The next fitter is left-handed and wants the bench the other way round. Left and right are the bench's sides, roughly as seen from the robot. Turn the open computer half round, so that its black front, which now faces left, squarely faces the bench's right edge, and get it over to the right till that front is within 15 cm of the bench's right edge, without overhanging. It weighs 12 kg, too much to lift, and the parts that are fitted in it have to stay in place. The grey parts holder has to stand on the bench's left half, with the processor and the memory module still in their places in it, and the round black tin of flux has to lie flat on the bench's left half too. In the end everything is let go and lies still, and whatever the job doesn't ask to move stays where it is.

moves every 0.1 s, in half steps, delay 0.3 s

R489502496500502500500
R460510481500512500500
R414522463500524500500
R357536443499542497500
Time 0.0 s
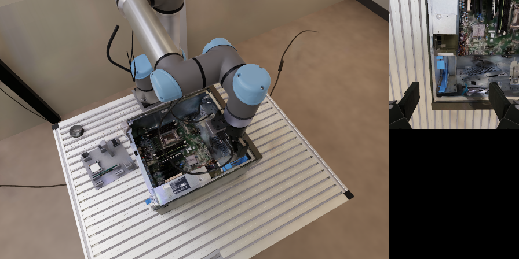C562 R527671325495600497456500590087

R299550432499558497500
R243566432499574497500
R288554449499560497500
R255564463499570497500
R229574482499578497500
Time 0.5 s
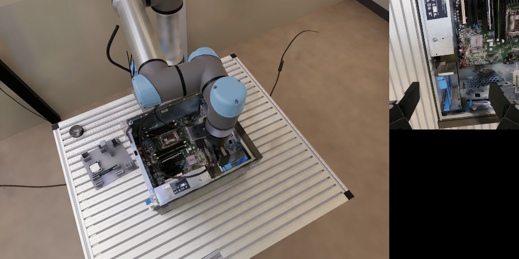C562 R511675319495600498470500596087

R279562491499564497500
R247574513499576497500
R229584538499584497500
R283568537499568497500
R264578562499576497500
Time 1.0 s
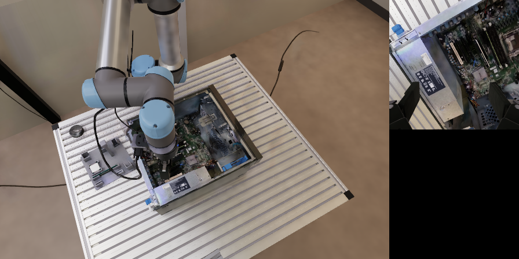C562 R474686313496600500507500600087

R262584585497582497500
R313568575499566497500
R310574595497572497500
R322576608499574497500
R328578621498576499500
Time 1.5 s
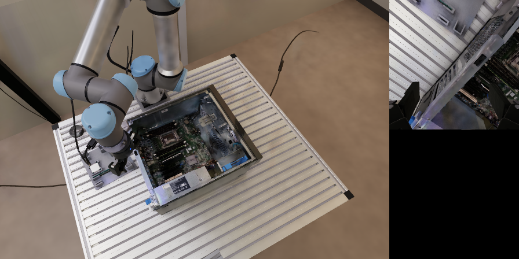C562 R438697319498600501545500589087

R347576622498572499500
R375566609498562499500
R410550586498546499500
R445532556498530499500
R468518533498518499500
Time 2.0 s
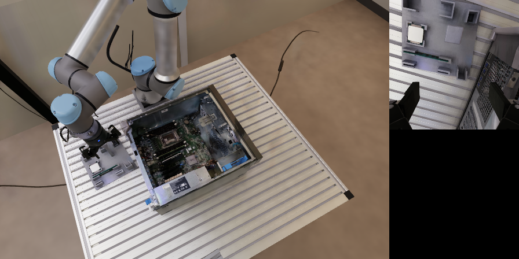C562 R411709335499600501575500566087

R485508518498510499500
R493502508
R497500503
hold
hold
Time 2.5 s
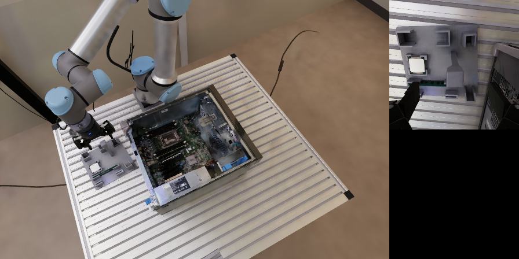C562 R402714344500600500585500553087

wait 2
R499506502501500503491
R500512504501500503491
R500516506501500503491
R502520505
R500522504500500500472
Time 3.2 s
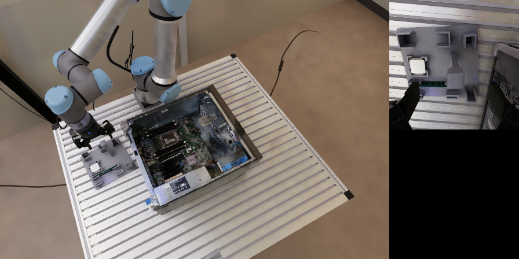C562 R402714344499600500585501552087

R501522503500500500474
R501520503500500500474
R500520500501500498474
R500518500501500498486
R500516500
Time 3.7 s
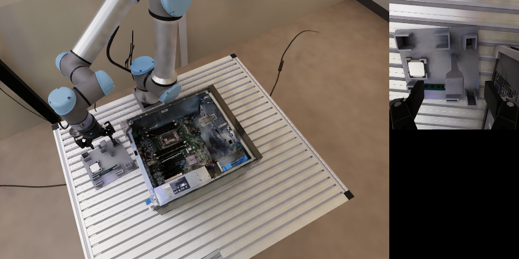C562 R402716345499600500585501552072

R500514500
R502514501
R502512501
R502512501
R500512500
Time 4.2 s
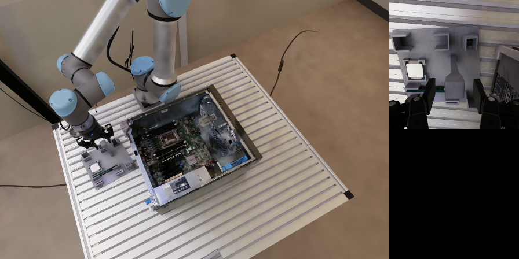C562 R402719345499600500586501552052

R500510500
R500510500
R500510500
R500510500
R500510500
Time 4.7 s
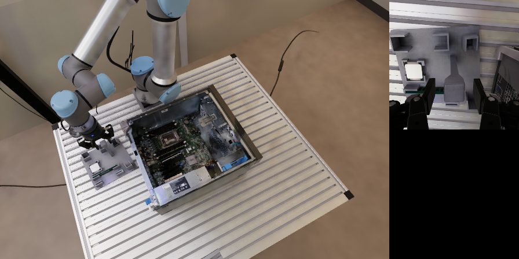C562 R402720345499600500586501552052

R500510500
R502512501
R502510501
R502508501
R500504500
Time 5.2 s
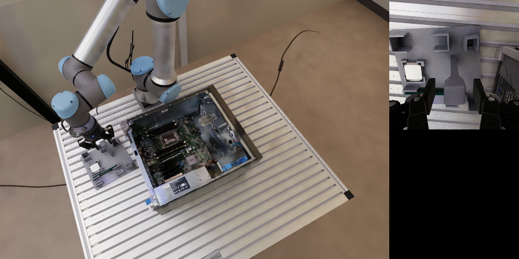C562 R402721345499600500586501552052

hold
hold
R500502500500498500460
R500500500500500500460
R500500500500500500460
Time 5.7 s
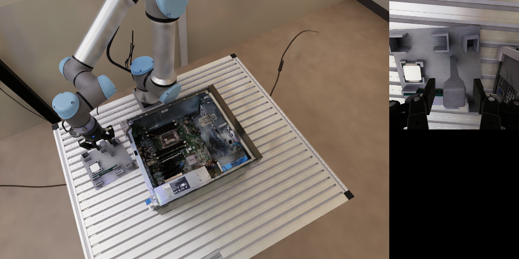C562 R402722345499600500585501552052

hold
R500500500500500500460
R500500500500500500475
R500500500500500500474
R500500500500500500474
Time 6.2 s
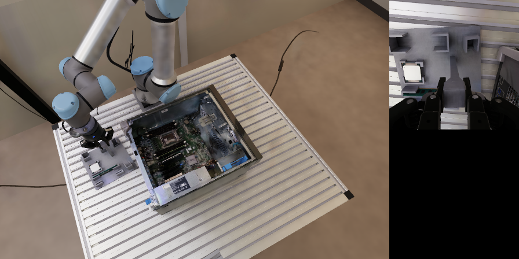C562 R402722345499600500585501552026

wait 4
R489460494
R478420490
R479378488
R480350490
R488336493
R494328498
R498324499
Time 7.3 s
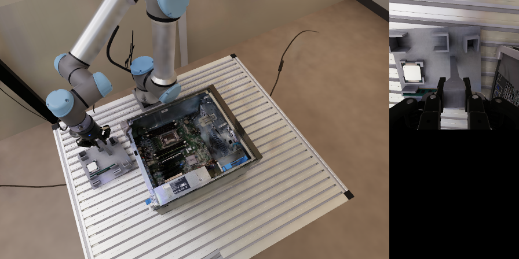C562 R400713344500600500585500552026

R500322500
R499322502
R499322502
R499364502
R499406502
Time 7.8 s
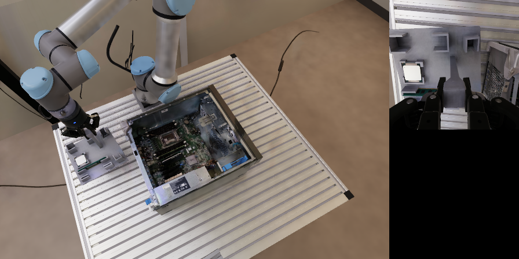C562 R399690343500600500585500552026

R500446500
R500470500
R500486500
hold
R500506500
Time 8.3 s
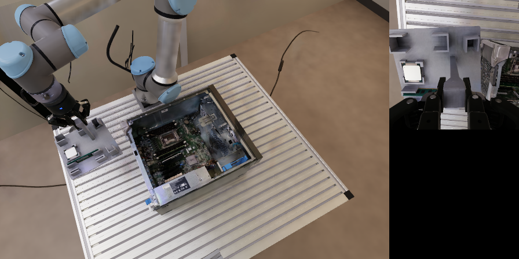C562 R399672343500600500585500552026

R500510500
R500510500
R500510500
R500508500
R500504500
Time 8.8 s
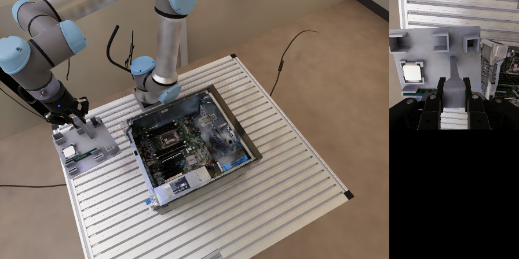C562 R399670343499600500585501552026

hold
hold
hold
hold
R506496496
